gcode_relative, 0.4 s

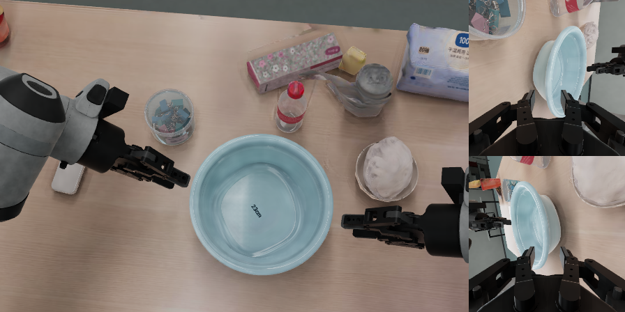R 293 -203 103, 9 82 -57, -13 -56 -82, 40. L 354 98 98, -19 -78 -59, -12 -58 80, 40. Camera 142 -16 883, 31 2 -95, 6 -100 0

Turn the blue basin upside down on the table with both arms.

T1 G91 G1 X5.5 Y14.7 Z-9.1 A0.0 B0.0 C0.0 S39.8
T2 G91 G1 X1.9 Y-15.9 Z-12.7 A0.0 B0.0 C0.0 S40.4
